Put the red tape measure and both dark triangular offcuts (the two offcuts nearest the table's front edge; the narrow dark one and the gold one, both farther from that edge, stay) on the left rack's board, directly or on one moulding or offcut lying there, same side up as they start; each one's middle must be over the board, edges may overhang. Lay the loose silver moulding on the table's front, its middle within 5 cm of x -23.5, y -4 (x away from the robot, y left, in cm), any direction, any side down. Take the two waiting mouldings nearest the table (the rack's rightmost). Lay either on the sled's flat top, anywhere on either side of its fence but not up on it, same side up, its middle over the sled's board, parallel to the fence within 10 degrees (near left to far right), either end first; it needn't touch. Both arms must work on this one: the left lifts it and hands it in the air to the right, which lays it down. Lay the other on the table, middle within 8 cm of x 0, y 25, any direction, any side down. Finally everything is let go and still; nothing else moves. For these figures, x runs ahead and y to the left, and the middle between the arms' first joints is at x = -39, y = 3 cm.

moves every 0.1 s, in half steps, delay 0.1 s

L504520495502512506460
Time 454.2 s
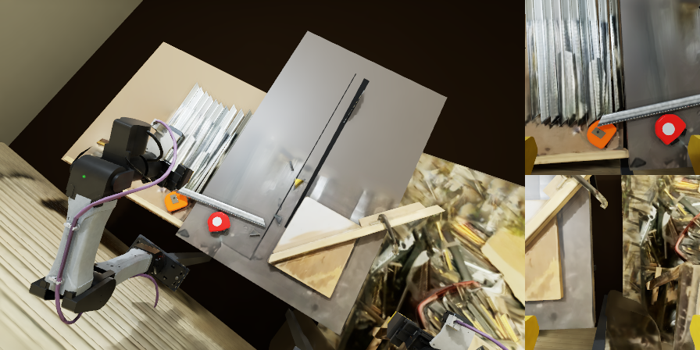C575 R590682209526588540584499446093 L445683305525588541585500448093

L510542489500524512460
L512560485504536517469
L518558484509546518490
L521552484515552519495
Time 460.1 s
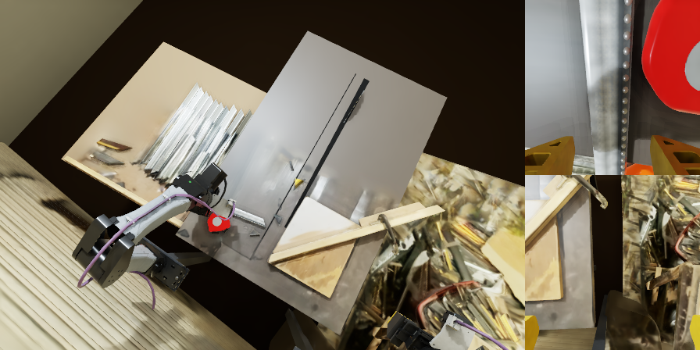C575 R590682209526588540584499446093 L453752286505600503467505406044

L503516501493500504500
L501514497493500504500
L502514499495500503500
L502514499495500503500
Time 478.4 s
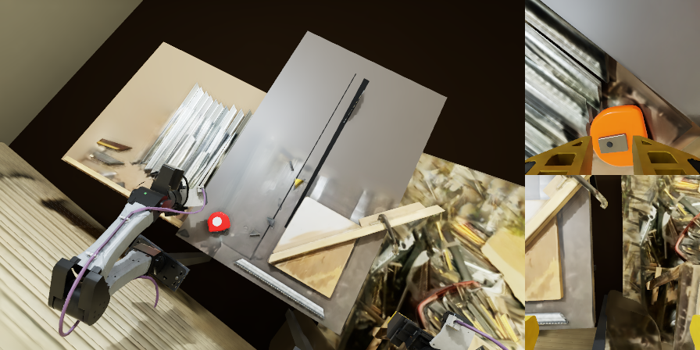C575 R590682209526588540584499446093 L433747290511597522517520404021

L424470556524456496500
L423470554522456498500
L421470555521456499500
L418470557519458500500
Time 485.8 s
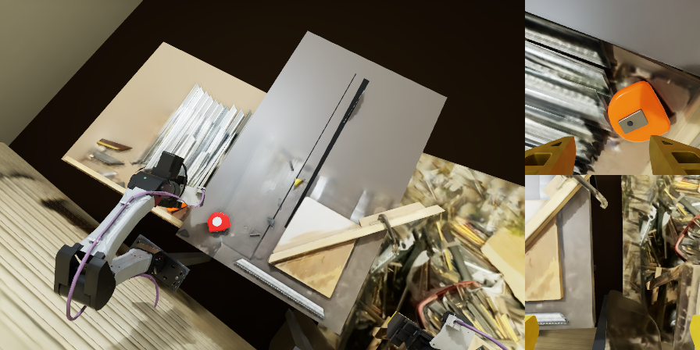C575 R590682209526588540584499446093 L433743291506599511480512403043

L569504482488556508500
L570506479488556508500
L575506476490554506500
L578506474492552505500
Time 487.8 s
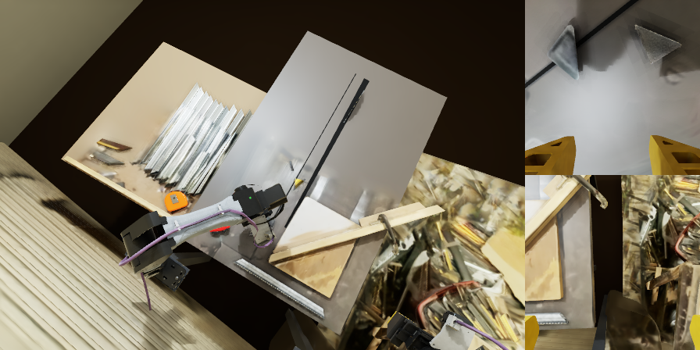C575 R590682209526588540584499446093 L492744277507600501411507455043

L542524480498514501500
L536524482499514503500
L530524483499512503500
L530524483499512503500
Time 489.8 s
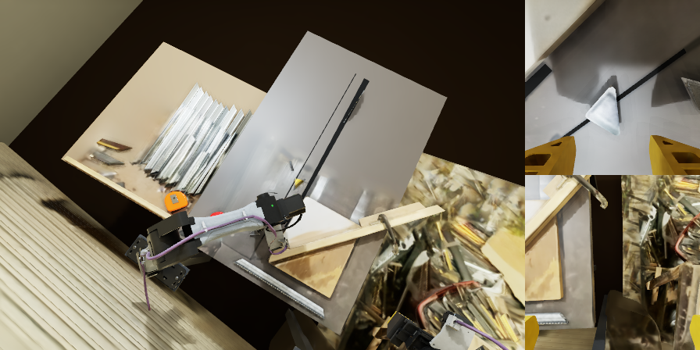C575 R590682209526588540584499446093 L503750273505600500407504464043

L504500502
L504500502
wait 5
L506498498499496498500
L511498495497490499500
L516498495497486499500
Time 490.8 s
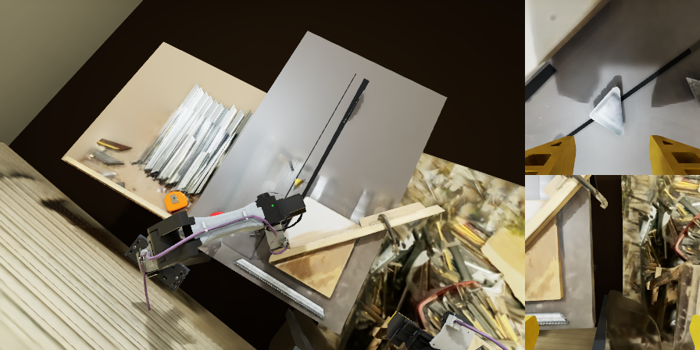C575 R590682209526588540584499446093 L504750273506600500407505464043

L513500491497484499500
L502500489497486502500
L496500491497490502500
L495500492497492502500
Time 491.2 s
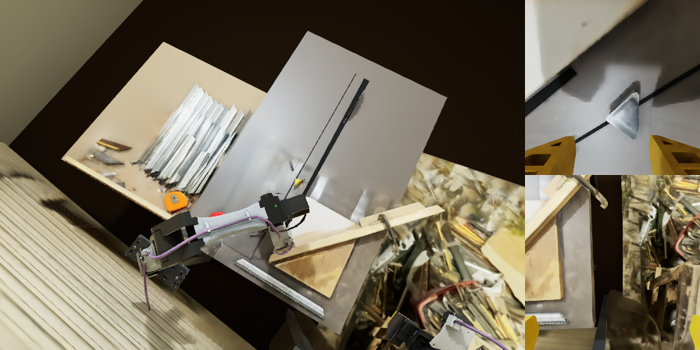C575 R590682209526588540584499446093 L507750273507600501409507460043

L493500493498494504500
L493500493498494504500
L493500493498494504500
L493502493498496504500
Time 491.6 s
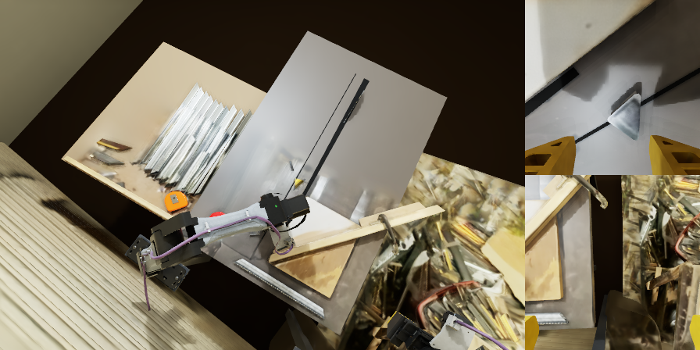C575 R590682209526588540584499446093 L507750273507600501409507459043

L492502495
L493502497
L496500498
hold
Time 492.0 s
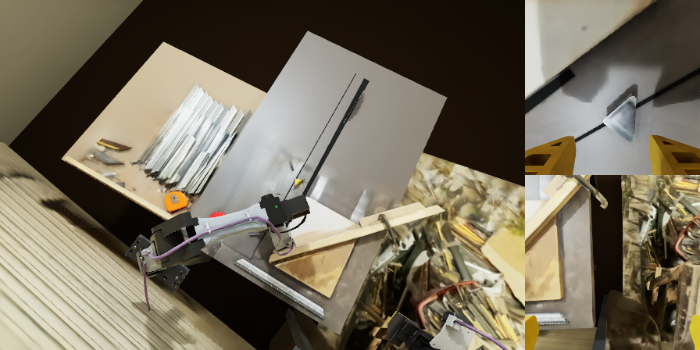C575 R590682209526588540584499446093 L506750272506600500410505457043

hold
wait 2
L499512498498502501500
L499520498498502504500
L496526498496502505500
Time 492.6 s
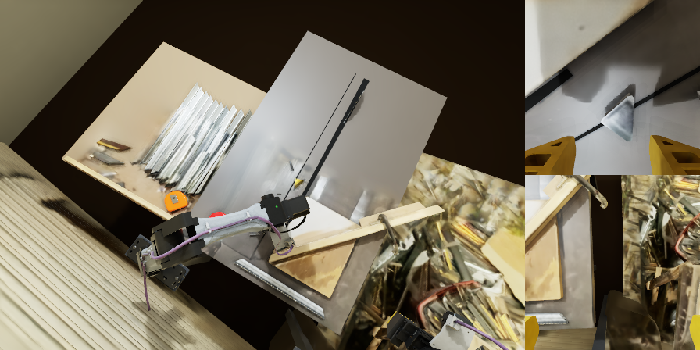C575 R590682209526588540584499446093 L506751272505600500410504457043

L499520498
L502514499497502502500
L502514499
L502516499497502502500
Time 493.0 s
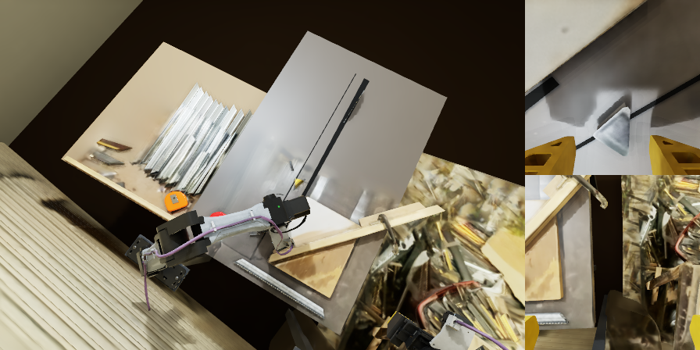C575 R590682209526588540584499446093 L505754272502600499410501457043

L502520499
L502516499
L503508501
L506504501
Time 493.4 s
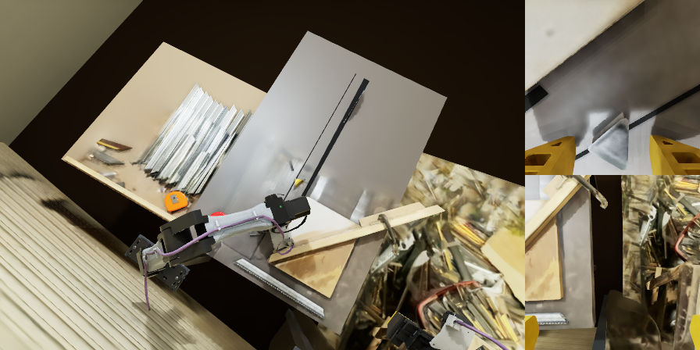C575 R590682209526588540584499446093 L505756272499600498410499457043

L506502501499502498495
L506502501499502498495
L504502500499502498495
L503502501499502498495
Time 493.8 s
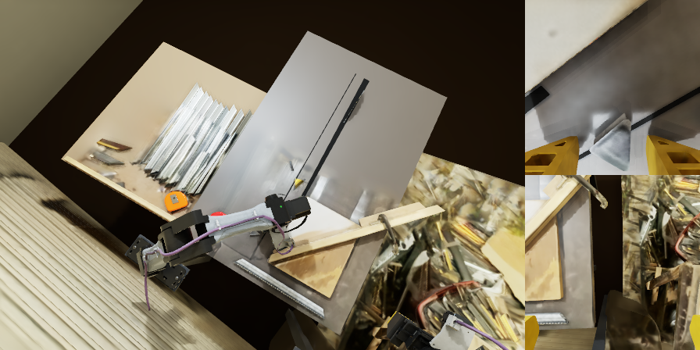C575 R590682209526588540584499446093 L505756272500600498410499457038

L503502501499502498495
L503502501499502498495
L502502499499502498495
L502502499499502498495
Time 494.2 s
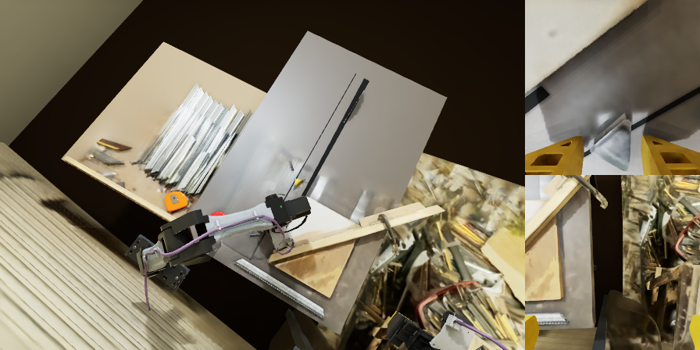C575 R590682209526588540584499446093 L505756272500600498409499458031

L503502501499500498495
L500502500500500500495
L500502500500500500495
L498500501500500500495
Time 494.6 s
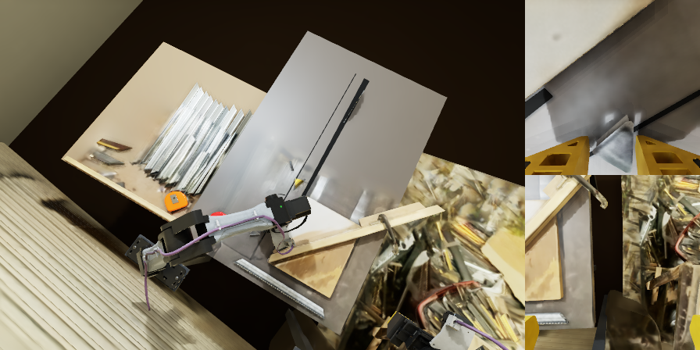C575 R590682209526588540584499446093 L505756272500600497409499458025

L500500500500500500495
L500500500500500500495
L498500501500500500495
L498500501500500500508
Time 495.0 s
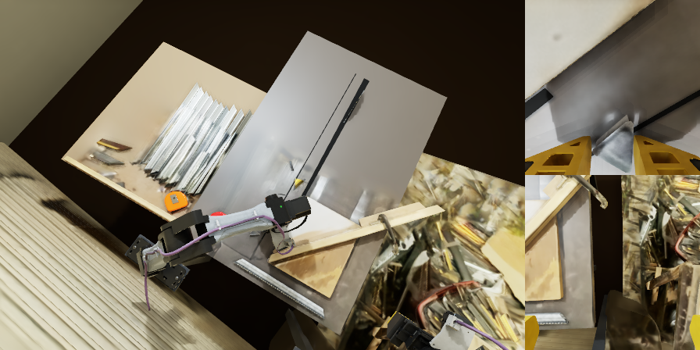C575 R590682209526588540584499446093 L506756272500600498409499458023

L498500501
L499500498
L499500498
L497500499
L498486501501500497500
L500470500503500493500
L500456500503500491500
L499442498506500487500
L500444500504500488500
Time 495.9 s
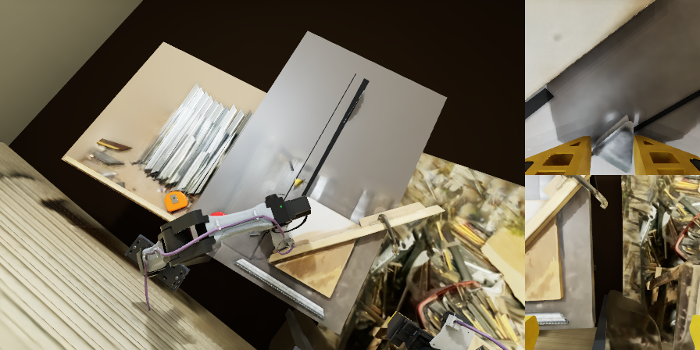C575 R590682209526588540584499446093 L505756272501600498409500458023

L501450502504500488500
L501462502503500491500
L500470500503500493500
L500470500503500493500
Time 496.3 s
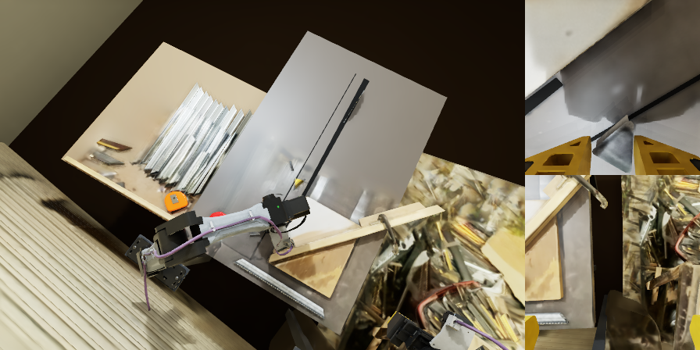C575 R590682209526588540584499446093 L506753272503600498409502458023

L500470500503500493500
L500472500503500493500
L500482500
L498494501
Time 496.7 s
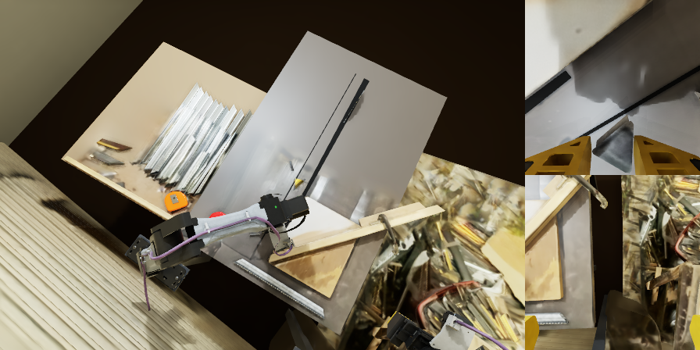C575 R590682209526588540584499446093 L506750272507600500409506458023

L497504499
L497506499
L497504499
hold
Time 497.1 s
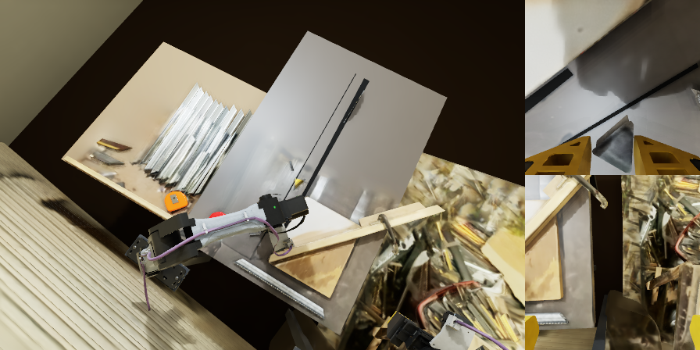C575 R590682209526588540584499446093 L506749272507600500409506458023

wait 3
L477496508499496503500
L452488514499490503500
L431478518498486501500
L424466530501482497500
L425466534503474493500
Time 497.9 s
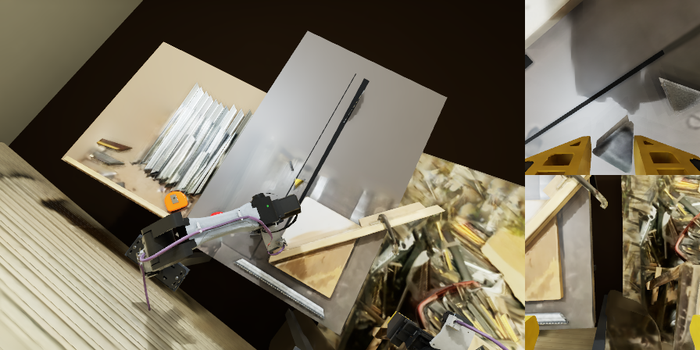C575 R590682209526588540584499446093 L498749272504600499411503455023

L424478530503468493500
L423490528503462493500
L426494529502456492500
L429494534505452490500
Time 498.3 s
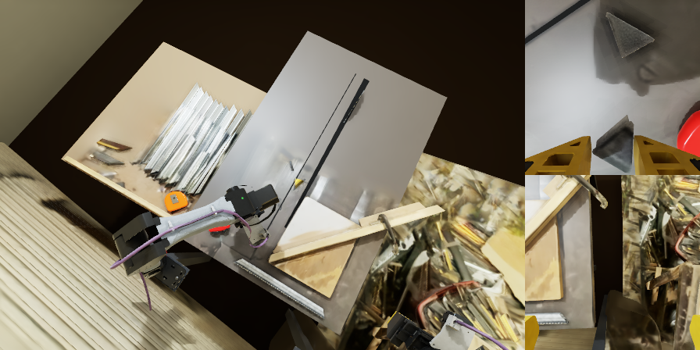C575 R590682209526588540584499446093 L483746276505600500418504443023

L430492535506450487500
L432492534507448486500
L432492534507446486500
L432494534509444485500
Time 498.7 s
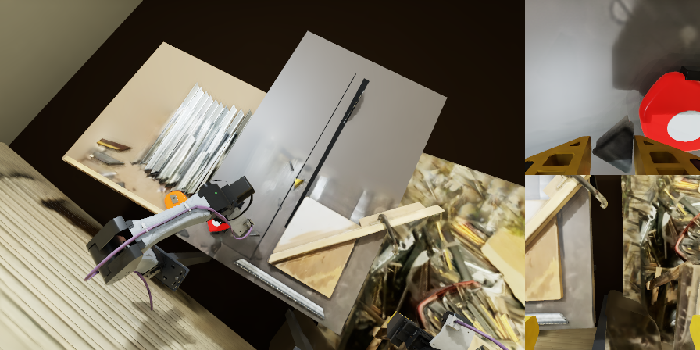C575 R590682209526588540584499446093 L470746279508600503434507425023

L432494534511444484500
L433494536511442484500
L436494537512444482500
L438494537512444482500
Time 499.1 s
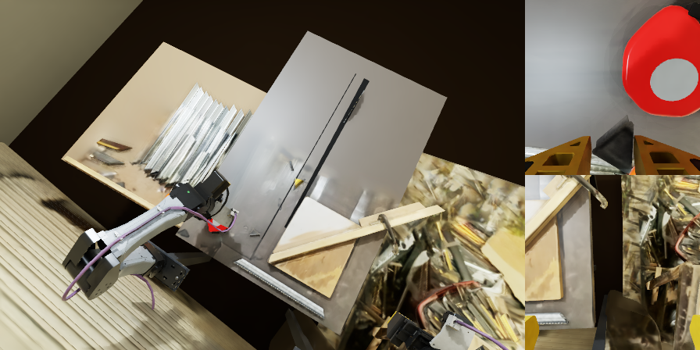C575 R590682209526588540584499446093 L457745283512599509457513411023

L437496536514444484500
L440494536514444484500
L441494538515444483500
L441494538516444485500
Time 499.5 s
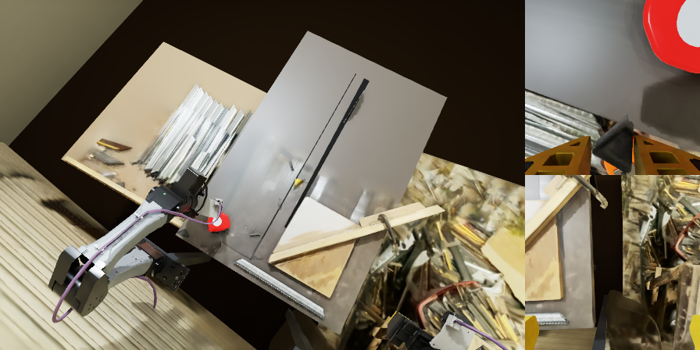C575 R590682209526588540584499446093 L446746286514597518484520403023

L441494538516444485500
L437494538514446489500
L429492541511448491500
L424494542508448495500
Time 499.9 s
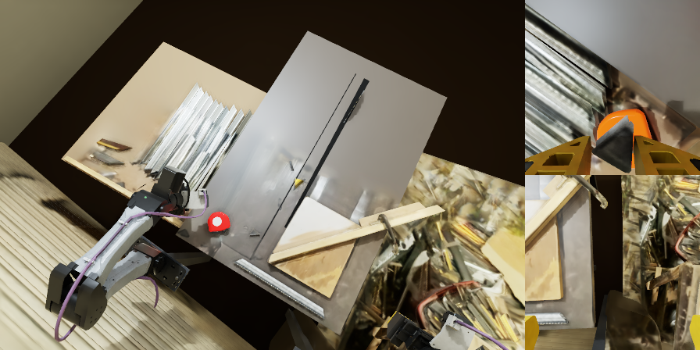C575 R590682209526588540584499446093 L435746290513596526512525404023

L422494541507450496500
L422494538505452497500
L421496539505454497500
L422494541503456498500
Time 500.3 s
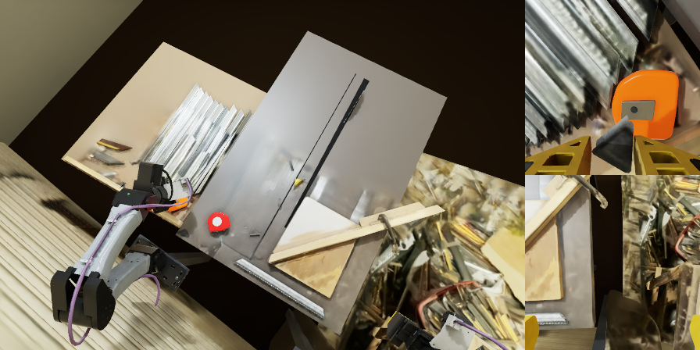C575 R590682209526588540584499446093 L422746294506595529536525410023

L420494546502456499500
L419486552504458500500
L415482557506458498500
L414482555507460500500
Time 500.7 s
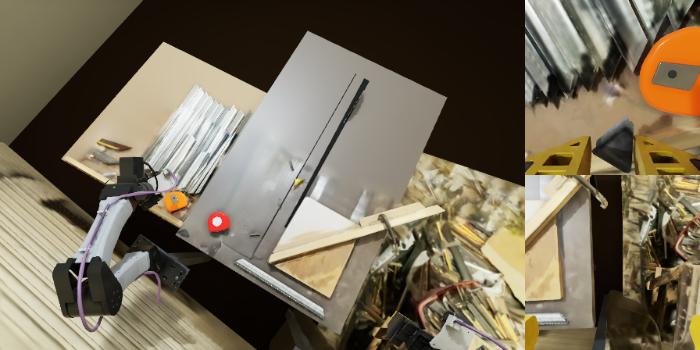C575 R590682209526588540584499446093 L407747297499597526558522421023

L413484556504462500500
L416496554502464499500
L415508552497466499500
L436534541488474496500
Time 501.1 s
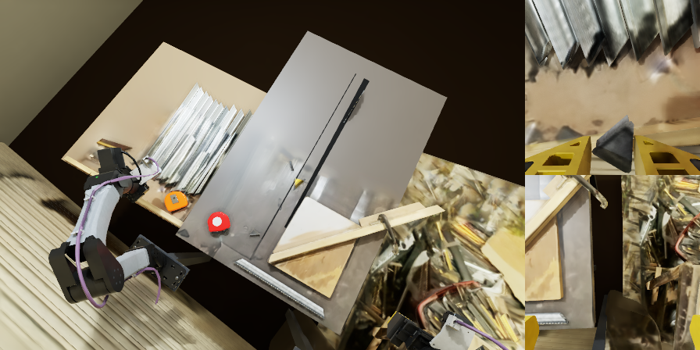C575 R590682209526588540584499446093 L396747301496597523570519431023

L453548535484482494500
L471540528488488496500
L480536525491490497500
L483528525493492497500
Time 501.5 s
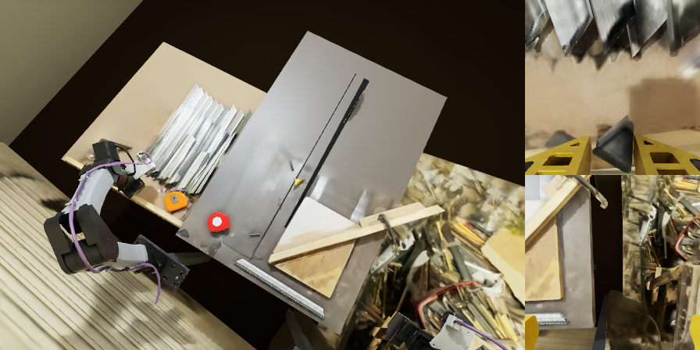C575 R590682209526588540584499446093 L391755303498599511575509434023

L485530524493492497500
L485528521493492497500
L487518520497492499500
L486514523497492499500
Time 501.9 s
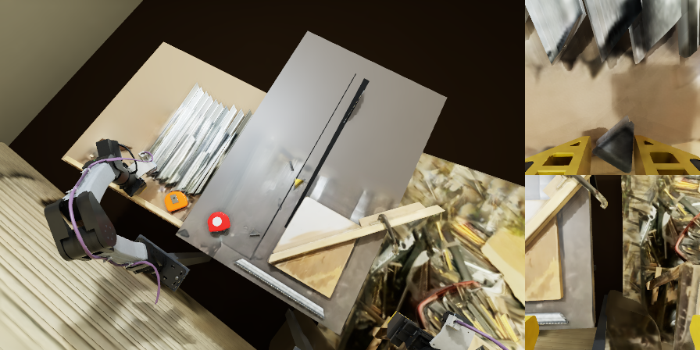C575 R590682209526588540584499446093 L391760303500600505575503434023

L487514520497492499500
L487518520497492499500
L488520515496494498500
L489520516497494499500
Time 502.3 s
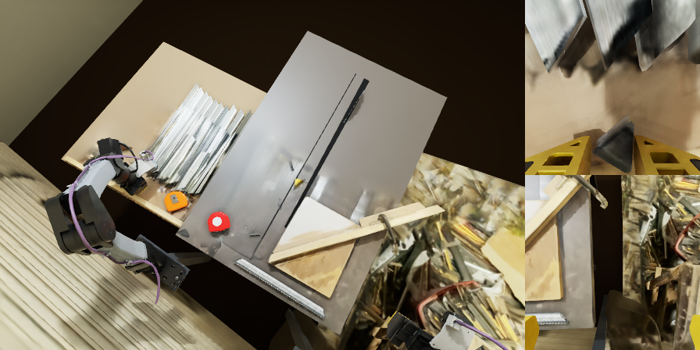C575 R590682209526588540584499446093 L391762303501600502575500434023

L489514519497494499500
L489508519500494500500
L489504519501494502500
L489504516501494502500
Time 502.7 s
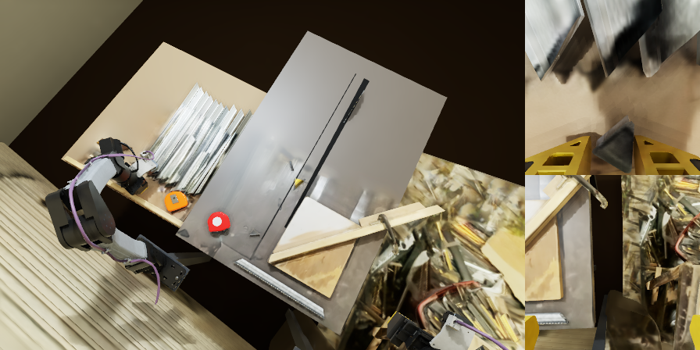C575 R590682209526588540584499446093 L390764303502600501576499434023

L491504515501494502500
L491504515501494502500
L491504513501494502500
L493502507501496502514
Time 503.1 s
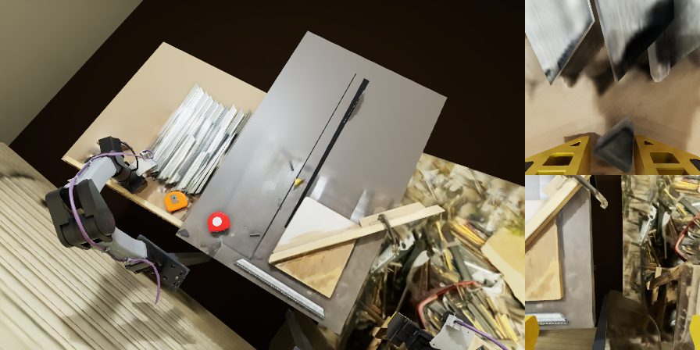C575 R590682209526588540584499446093 L390764305502600501576499435023

L495500503500496500514
L496500500500498500508
hold
hold
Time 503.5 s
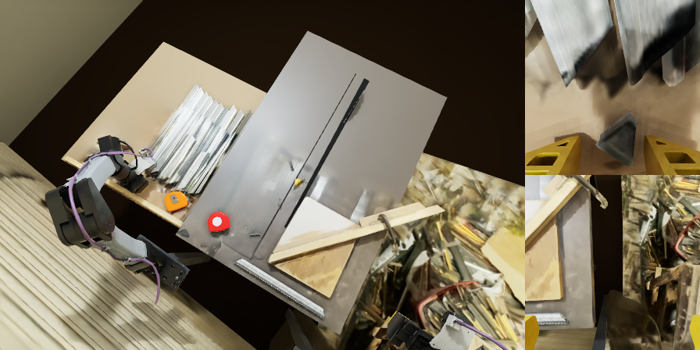C575 R590682209526588540584499446093 L389764306502600502577500437036

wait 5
L502476499508500505500
L500450500517500508500
L500422500526500512500
L500404500535502513500
L512406492535502513540
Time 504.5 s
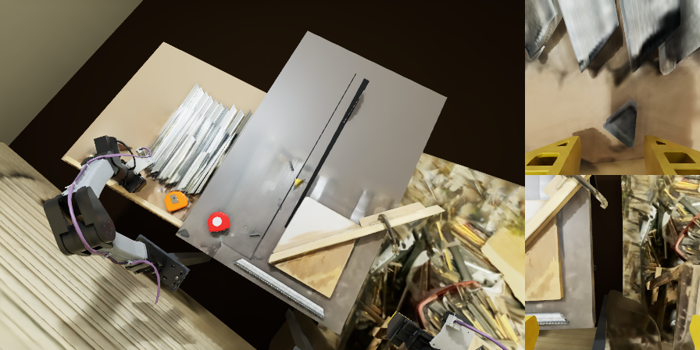C575 R590682209526588540584499446093 L388755308497599513577510437036

L524418482531504511540
L535444477524488504538
L540462477518472495518
L554482473513460487509
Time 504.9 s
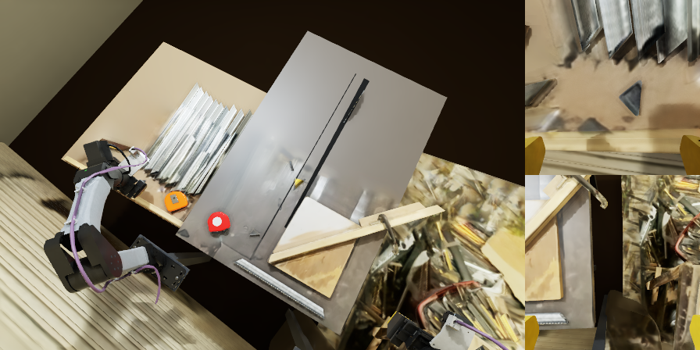C575 R590682209526588540584499446093 L390745307492596527578523442087

L559492467510454482500
L568496461508450478500
L572496461509448477500
L576498458508448476500
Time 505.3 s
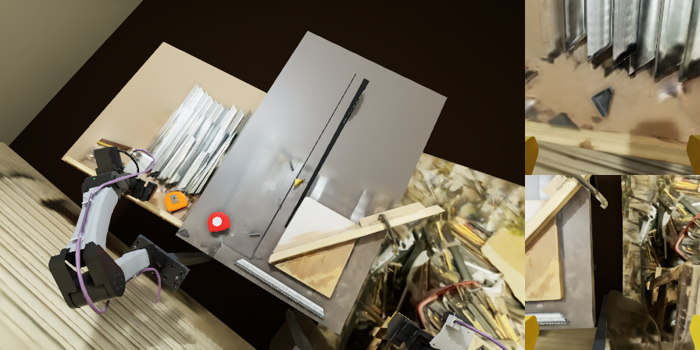C575 R590682209526588540584499446093 L400743303494595531591518463092

L576500456509446473500
L576502456508446471500
L578504455507446470500
L582504454506448468500
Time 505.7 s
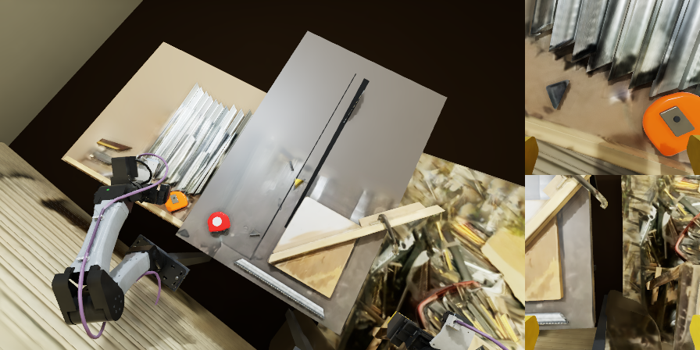C575 R590682209526588540584499446093 L411742299498594533598509483092

L582504454504448466500
L582504454502448466500
L580504454498448463500
L580504454492450465500
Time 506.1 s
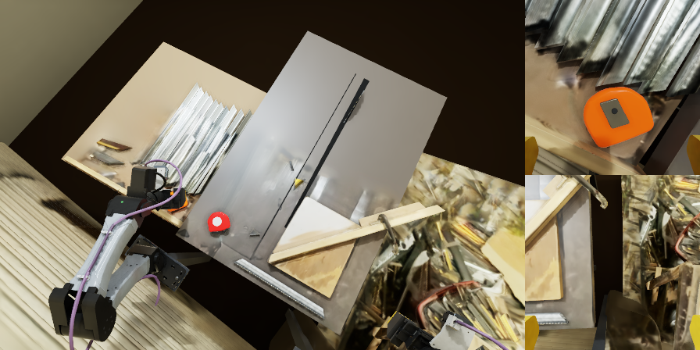C575 R590682209526588540584499446093 L426742294506593536599492506092

L578506452488450467500
L578506452485452469500
L576506451482452471500
L573506451477450475500
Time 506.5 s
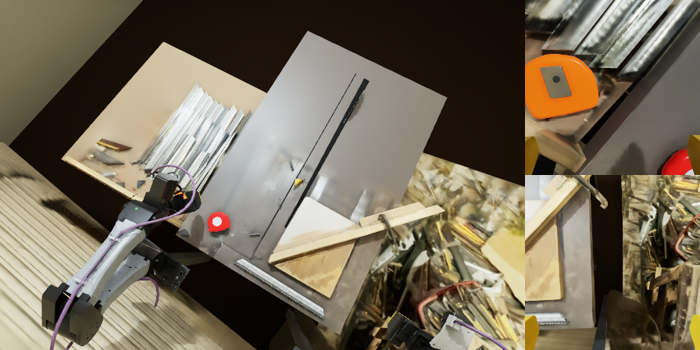C575 R590682209526588540584499446093 L438742289512594532595480523092

L574506452474448479500
L574504457475464487500
L578496466481480493500
L556490480491488494500
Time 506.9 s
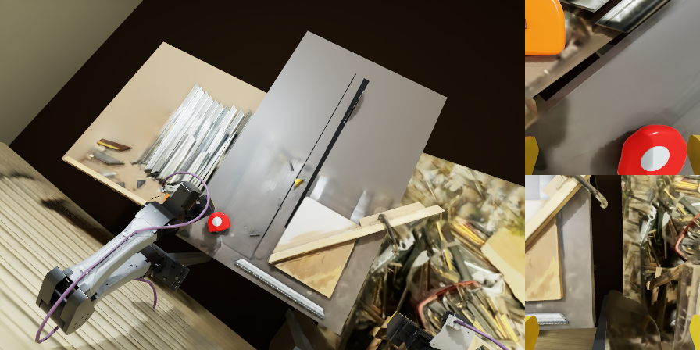C575 R590682209526588540584499446093 L451744280513597520588479543092

L549494480493502497500
L545498481496510500500
L548502479495518503500
L540500484497516502500
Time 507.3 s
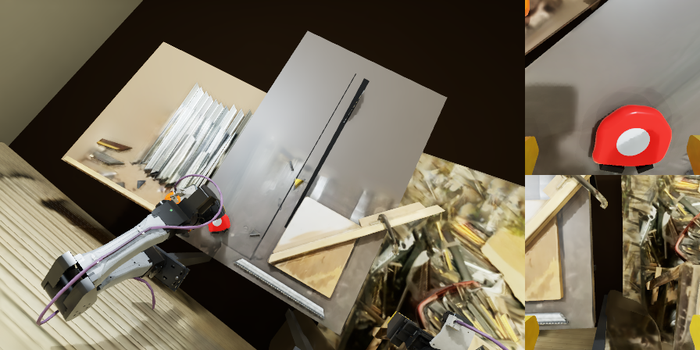C575 R590682209526588540584499446093 L457745278512598515589482542092

L533498488498512501500
L530498490498510501500
L528500489498510501500
L526500488498510501500
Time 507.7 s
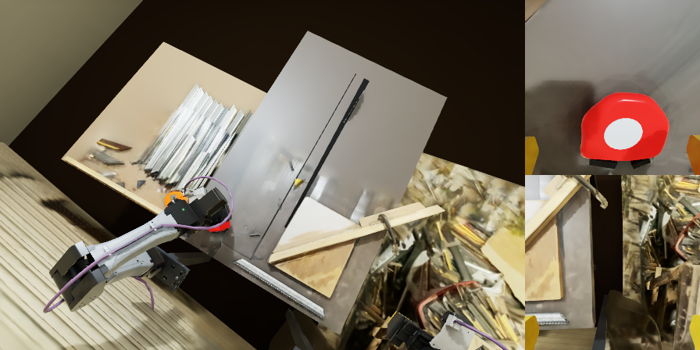C575 R590682209526588540584499446093 L461747275510599511592487537092

L524500489498510501500
L525500491498510501500
L525500491498510501500
L521498491500508500500
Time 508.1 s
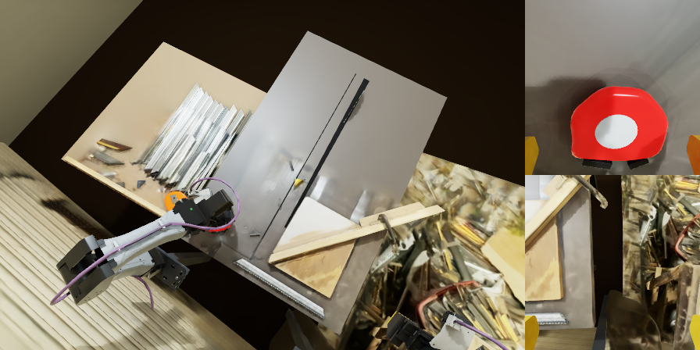C575 R590682209526588540584499446093 L463749274507599509594490533092

L516494495501506497500
L511492495
L511492498
L511492498
L512492497
L509492496
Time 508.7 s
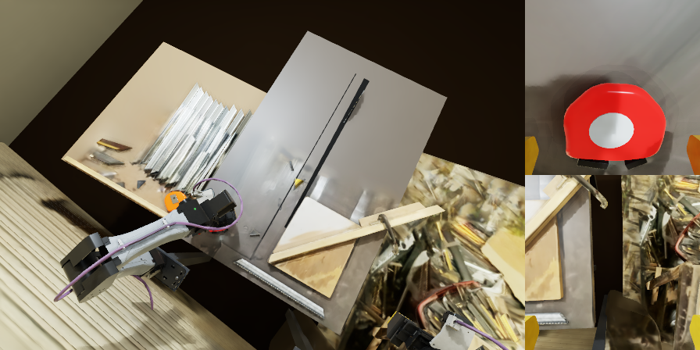C575 R590682209526588540584499446093 L464749274507599508594491532092

L508492497
L504494500
L503494501
L502496499
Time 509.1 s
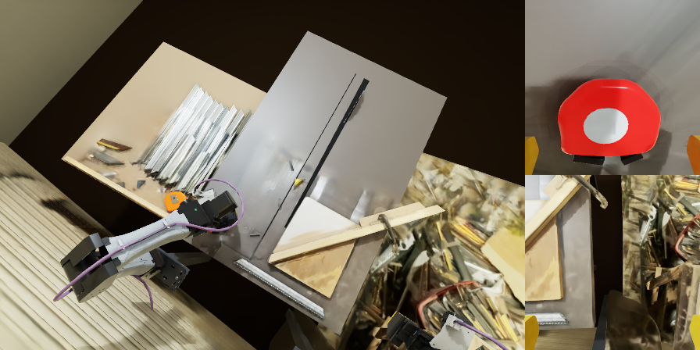C575 R590682209526588540584499446093 L465749273508599508595490531092

hold
hold
hold
hold
hold
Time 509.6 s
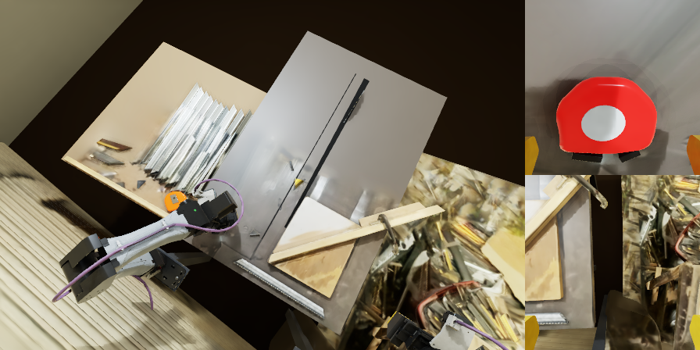C575 R590682209526588540584499446093 L466748273508599509595489530092

hold
L498512501497500507500
L498520501495500510500
L500526500493500512500
L497524499493500512500
L496524498493500512500
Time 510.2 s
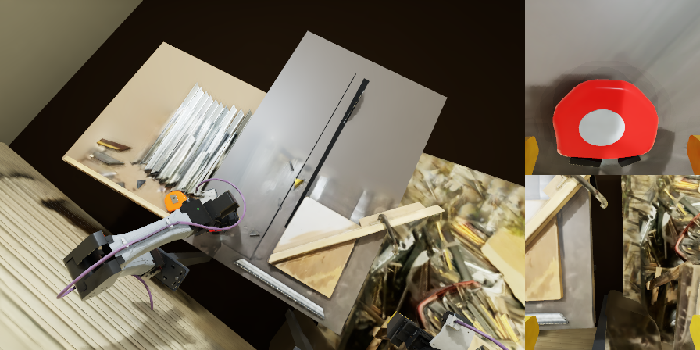C575 R590682209526588540584499446093 L466750273506600507595492530092

L497522499493500512500
L497526499493500512500
L494528499493500514500
L494524499493500512500
